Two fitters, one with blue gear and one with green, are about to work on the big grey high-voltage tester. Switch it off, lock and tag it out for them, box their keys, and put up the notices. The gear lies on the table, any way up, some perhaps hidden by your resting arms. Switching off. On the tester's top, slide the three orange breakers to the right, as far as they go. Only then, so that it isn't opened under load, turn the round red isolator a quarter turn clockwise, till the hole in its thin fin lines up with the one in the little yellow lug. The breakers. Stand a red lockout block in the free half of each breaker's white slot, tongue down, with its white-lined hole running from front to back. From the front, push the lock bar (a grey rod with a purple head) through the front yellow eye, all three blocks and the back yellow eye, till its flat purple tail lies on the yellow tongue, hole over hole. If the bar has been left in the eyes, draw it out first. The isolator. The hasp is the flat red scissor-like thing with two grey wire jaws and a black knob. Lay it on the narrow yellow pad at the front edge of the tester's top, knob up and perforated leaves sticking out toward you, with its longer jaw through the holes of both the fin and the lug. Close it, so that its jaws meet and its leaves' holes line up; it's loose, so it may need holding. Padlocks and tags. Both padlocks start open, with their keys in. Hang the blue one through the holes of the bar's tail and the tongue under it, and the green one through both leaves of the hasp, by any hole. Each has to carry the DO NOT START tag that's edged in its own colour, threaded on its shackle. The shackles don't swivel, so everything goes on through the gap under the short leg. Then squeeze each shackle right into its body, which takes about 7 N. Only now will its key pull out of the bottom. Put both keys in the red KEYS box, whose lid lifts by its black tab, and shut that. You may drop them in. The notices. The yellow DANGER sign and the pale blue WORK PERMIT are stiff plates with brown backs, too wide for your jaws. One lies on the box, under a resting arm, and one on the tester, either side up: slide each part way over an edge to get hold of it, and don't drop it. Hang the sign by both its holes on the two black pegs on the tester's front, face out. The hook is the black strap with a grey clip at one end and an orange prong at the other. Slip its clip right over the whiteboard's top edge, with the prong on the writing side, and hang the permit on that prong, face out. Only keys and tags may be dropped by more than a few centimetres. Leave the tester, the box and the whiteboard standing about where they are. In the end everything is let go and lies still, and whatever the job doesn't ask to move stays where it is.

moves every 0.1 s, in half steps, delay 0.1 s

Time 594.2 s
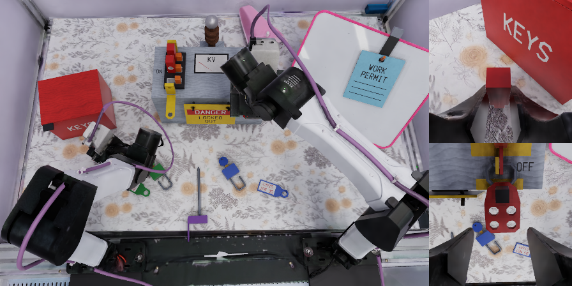C572 R524672330501584554600500499061 L416711317414520546547501588020

hold
hold
hold
hold
L500508500
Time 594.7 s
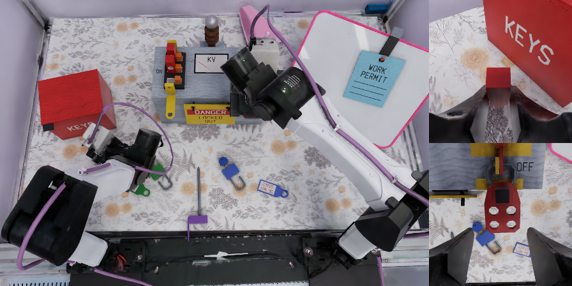C572 R524672330501584554600500499061 L416711317413519546547500588020

L500514500
L500520500
L500522500
L498526500496500500490
L498530500
